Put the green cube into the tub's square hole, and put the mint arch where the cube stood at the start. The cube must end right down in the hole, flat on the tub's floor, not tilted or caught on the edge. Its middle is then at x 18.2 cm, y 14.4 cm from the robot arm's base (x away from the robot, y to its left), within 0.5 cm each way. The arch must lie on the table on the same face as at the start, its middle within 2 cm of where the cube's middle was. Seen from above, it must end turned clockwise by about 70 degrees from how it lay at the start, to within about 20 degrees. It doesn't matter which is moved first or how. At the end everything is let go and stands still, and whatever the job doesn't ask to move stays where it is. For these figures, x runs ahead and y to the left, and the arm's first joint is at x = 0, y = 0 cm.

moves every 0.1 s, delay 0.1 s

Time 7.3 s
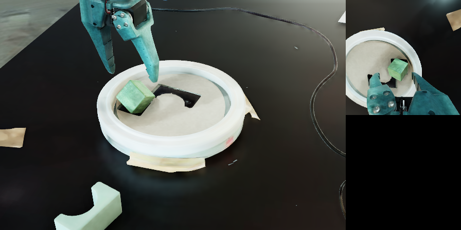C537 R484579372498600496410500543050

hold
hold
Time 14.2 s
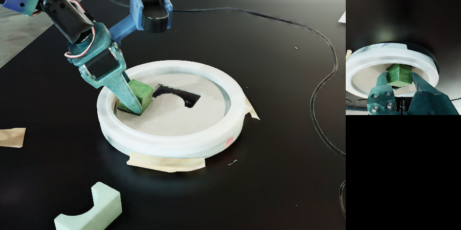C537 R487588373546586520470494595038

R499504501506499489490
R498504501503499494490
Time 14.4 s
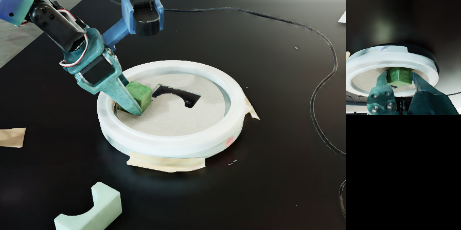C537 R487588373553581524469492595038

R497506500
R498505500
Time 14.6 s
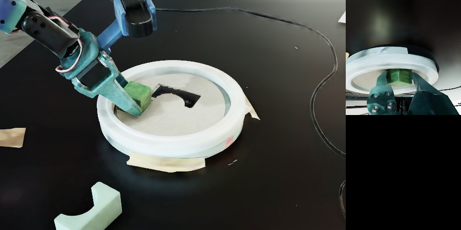C537 R487588373556579526468492594038

R499505500
R499504501
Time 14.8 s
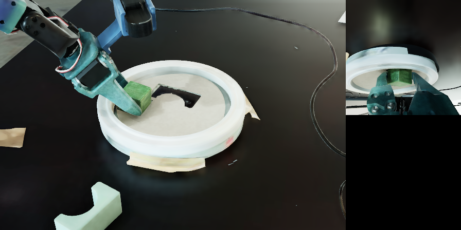C537 R487588373556578526468491594038

R498505500
R498505500
R499504500
R498505500
R498505500
R499504500
R499504501
R498505500
R498505500499499502514
R498505500499499502513
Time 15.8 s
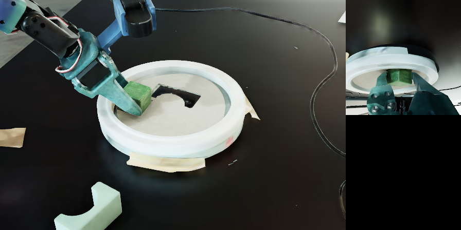C537 R487588373556578526468491594038

R498496502498499505511
R498485503497500507500
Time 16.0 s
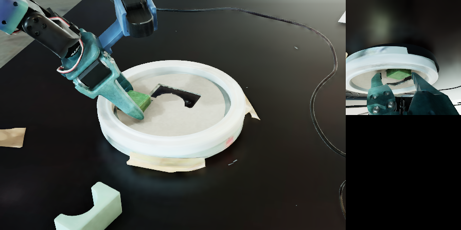C537 R487589373555579525468492594048

R498483492492496505500
R499485482488491503500
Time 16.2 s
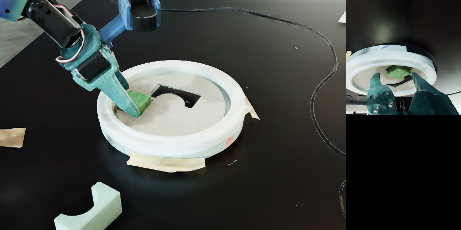C537 R485586373549584523466494594049

R496491464479486508500
R495494449474482513500
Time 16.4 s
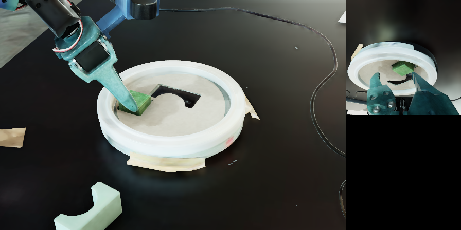C537 R484584369543589517457504590049

R495497441477481518500
R494499438482480523500
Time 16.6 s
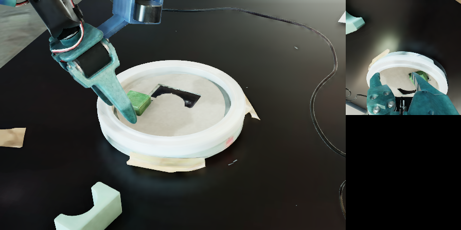C537 R483583358532595505442516580049

R493503445490483523496
R494506453497487521500
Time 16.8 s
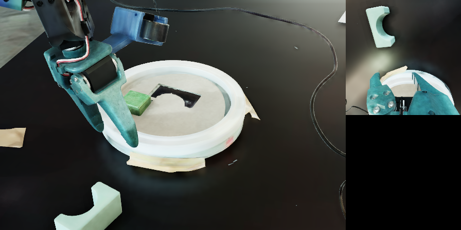C537 R482583346516599497427514566049

R496507472500493513500
R497507487501498506500
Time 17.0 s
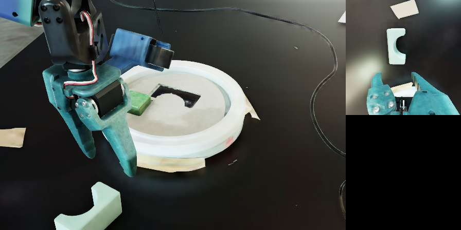C537 R481584338504600496420506559047

R498504496
R499502498
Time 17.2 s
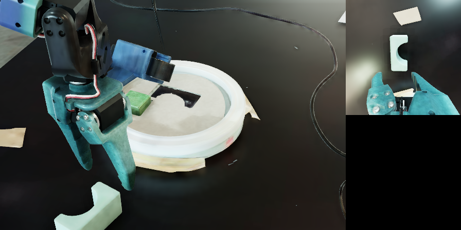C537 R481585336501600496419503558046

hold
hold
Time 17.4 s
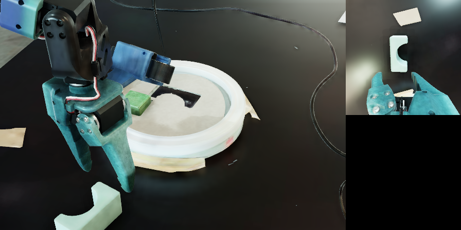C537 R480585336500600496419502558046

hold
hold
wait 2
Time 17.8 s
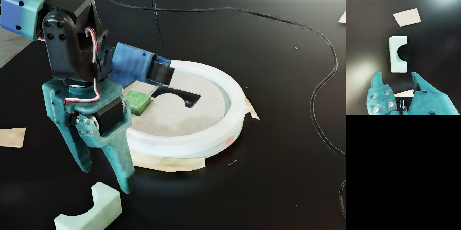C537 R480585336500600496419502558046

hold
R499507500
R499514500
R499517501
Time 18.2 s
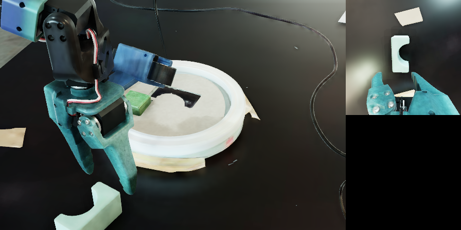C537 R481586335502600496419504558046

R498517501
R499511500500500501491
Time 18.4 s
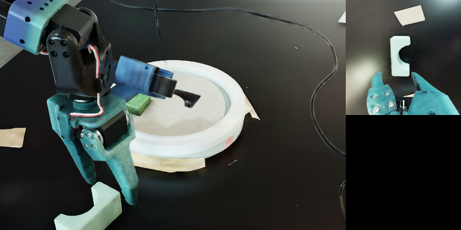C537 R481590335502600496419504558046

R500507499500500501491
R500504499500500501469
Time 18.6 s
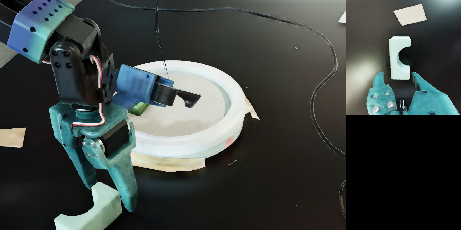C537 R481592335501600496419503558041

R499502500500500501474
R499501500500501500483
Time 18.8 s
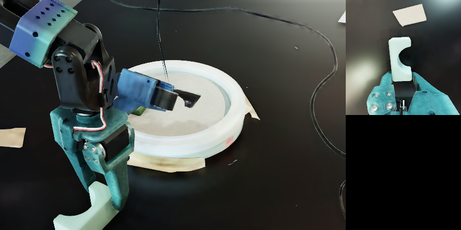C537 R481592335500600496419502558029

R500501500500500500485
R500500500500500500485
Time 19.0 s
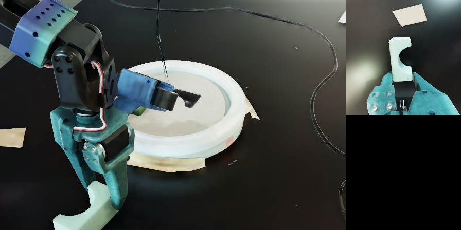C537 R481592335500600496419502558028

R500500500500500500485
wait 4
R501487500
R500474500500501500490
R508468501499511497490
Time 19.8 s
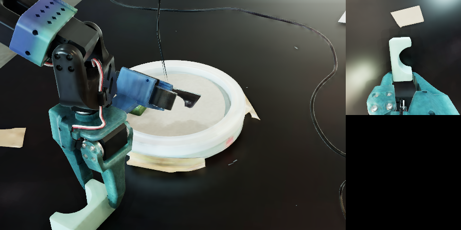C537 R480590335497600497419500558028

R516469501499521495490
R522481502499531495490
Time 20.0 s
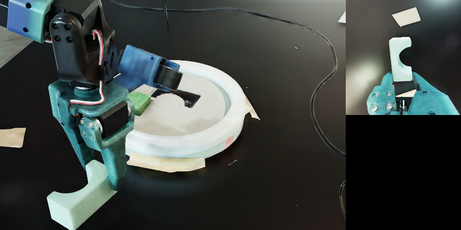C537 R482584335500600496425502567028

R526493503500539496490
R528499505501543497490
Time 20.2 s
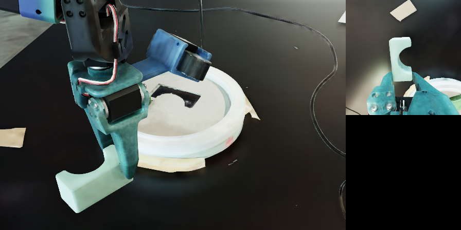C537 R487580334503600495447506585028

R531500506502546495490
R528504506502542494490
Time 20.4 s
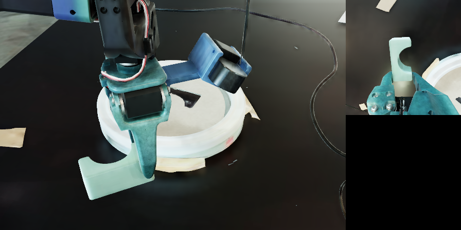C537 R493580335505600495480506598028

R526507506503538493490
R517515505502526497490
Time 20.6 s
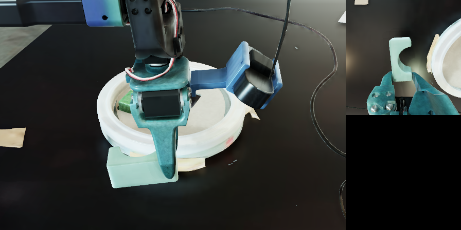C537 R499581335509599495512504599028

R510522504502515500490
R504521504501507501490
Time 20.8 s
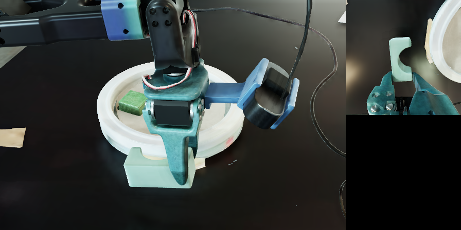C537 R502585335509599495529502596028

R502516504500501501490
R500510504
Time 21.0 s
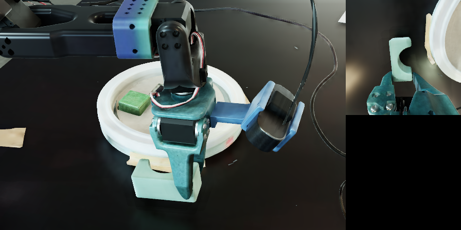C537 R503588335509599495533502594028

R500507503
R500503503
